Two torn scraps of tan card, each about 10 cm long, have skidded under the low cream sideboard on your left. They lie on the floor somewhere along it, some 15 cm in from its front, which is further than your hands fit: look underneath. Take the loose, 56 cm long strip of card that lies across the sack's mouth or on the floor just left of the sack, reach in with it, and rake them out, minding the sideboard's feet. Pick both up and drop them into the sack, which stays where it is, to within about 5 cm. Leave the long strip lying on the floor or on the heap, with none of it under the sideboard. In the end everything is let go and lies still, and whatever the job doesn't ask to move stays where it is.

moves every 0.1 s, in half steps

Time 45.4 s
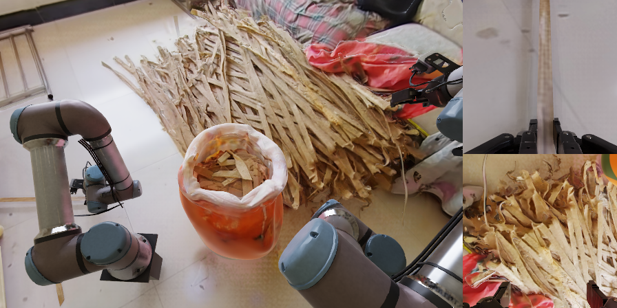C558 R628634374502586551400501502087 L322811372452588500498499600021

L462504465497508499490
L462504465497508499490
L462504465498510501490
L466504469500508500490
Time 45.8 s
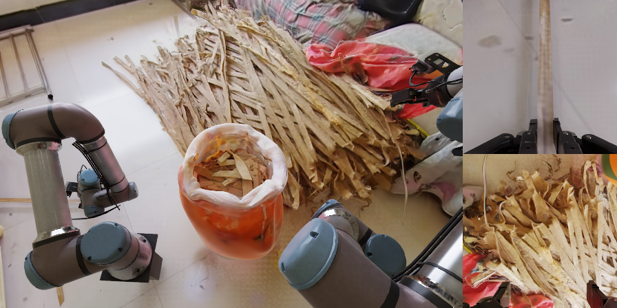C558 R628634374502586551400501502087 L317811368452588501502500600021

L464504470500508500490
L464506470500508500490
L463506471500508500490
L462506469499508498490
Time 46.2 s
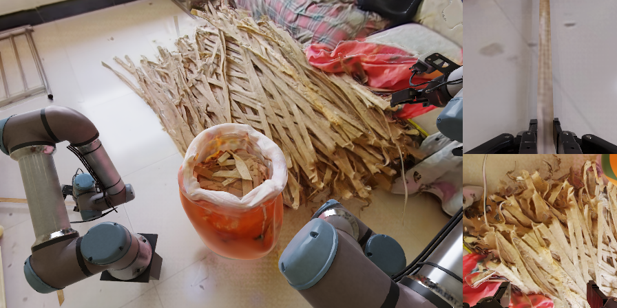C558 R628634374502586551400501502087 L313811365452588503505500600021

L460504470499508498490
L460504470499508498490
L460504470500508500490
L463504473500508500490
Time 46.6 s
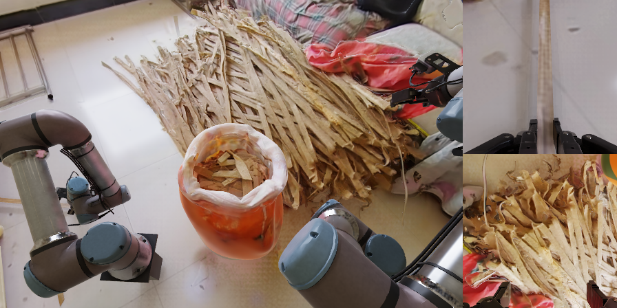C558 R628634374502586551400501502087 L308811362452588504509500600021

L463504473500508500490
L463506473500506500490
L461506472499506498490
L461506472499506498490
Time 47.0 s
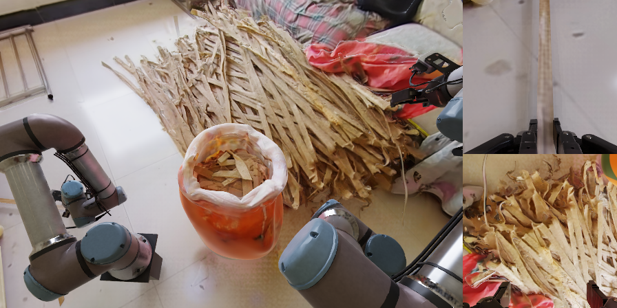C558 R628634374502586551400501502087 L303811359452588505512500599021

L459506473499508498490
L459504473500508500490
L458504471500508500490
L463504473500506500490
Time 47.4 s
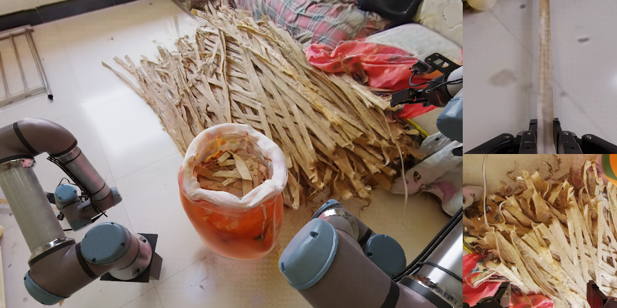C558 R628634374502586551400501502087 L298811356453588507515500599021

L462504475500506500490
L462506475499506498490
L461506476499506498490
L458506475499506498490
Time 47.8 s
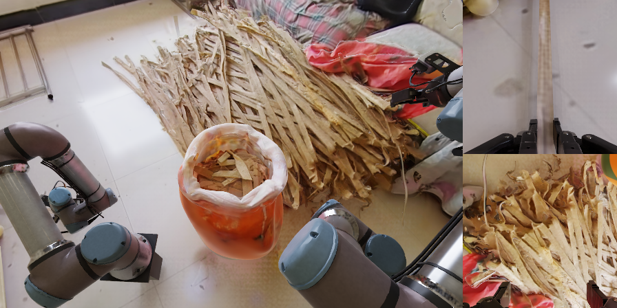C558 R628634374502586551400501502087 L294811353453588508518500598021

L456506476499506498490
L456504476500506500490
L454504477500506500490
L460504479
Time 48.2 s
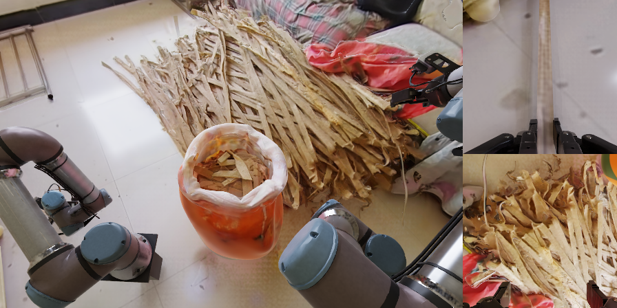C558 R628634374502586551400501502087 L288812350453588509520500598021

L460504481500506500490
L460504481
L459504482
L456504481501504497490
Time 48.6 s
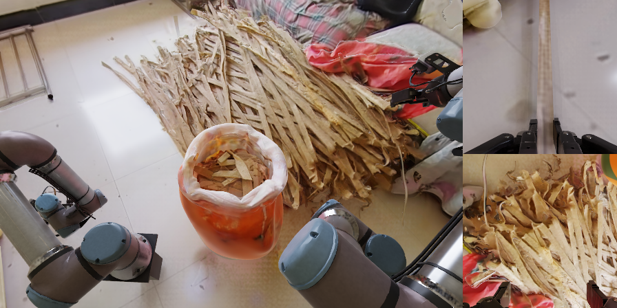C558 R628634374502586551400501502087 L284812348453588510522500598021

L454504481501504497490
L454504481501506497490
L452502482
L458502484
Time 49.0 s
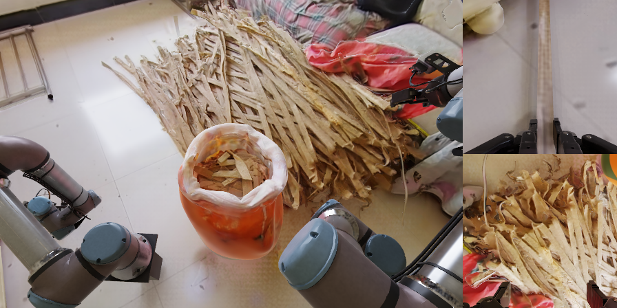C558 R628634374502586551400501502087 L278812346454588511524500597021

L456502485500504500490
L457502487
L454504486
L452504487500504500490
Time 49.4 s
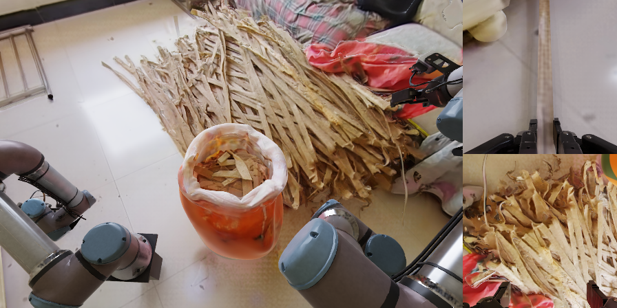C558 R628634374502586551400501502087 L273812345454588512526500597021

L452504487
L454504486
L457504487500504500490
L459506488
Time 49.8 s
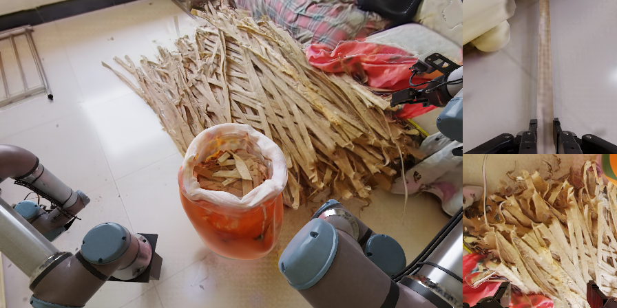C558 R628634374502586551400501502087 L267812343454588513527500596021

L469506490
L473508490
L475508489
L476508491499502498490
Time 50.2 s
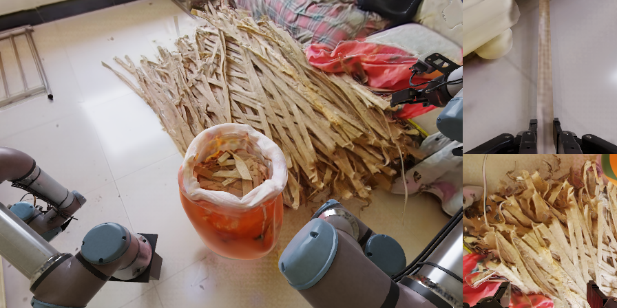C558 R628634374502586551400501502087 L263812343454588513528500596021

L476508491
L478508490
L479508492
L481508493
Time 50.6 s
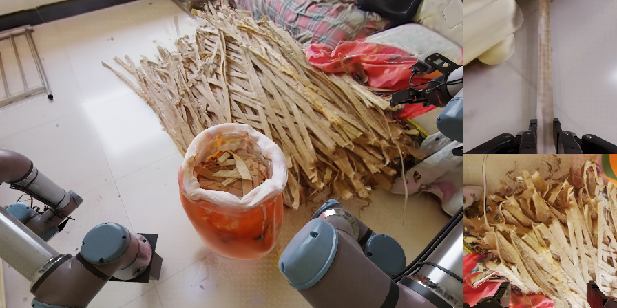C558 R628634374502586551400501502087 L260813342455588513529500596021

L483508492
L486508493
L488508492
L489508494501502497490
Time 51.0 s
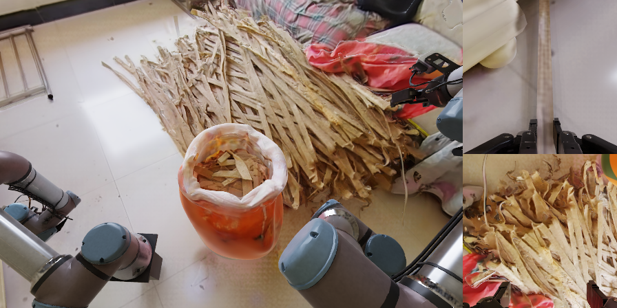C558 R628634374502586551400501502087 L258813341455588513529500596021

L491508495
L491508495
L493508494
L493508494
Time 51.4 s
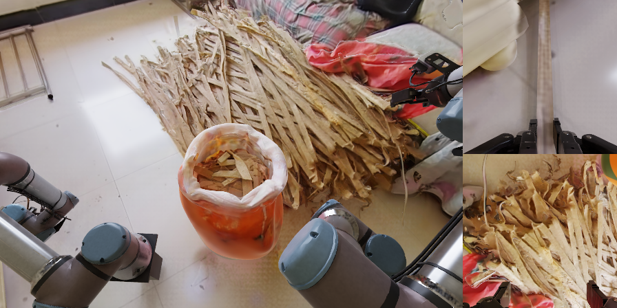C558 R628634374502586551400501502087 L257813341455588514530500596021

L493506494
L493506494
L494506496
L494506496
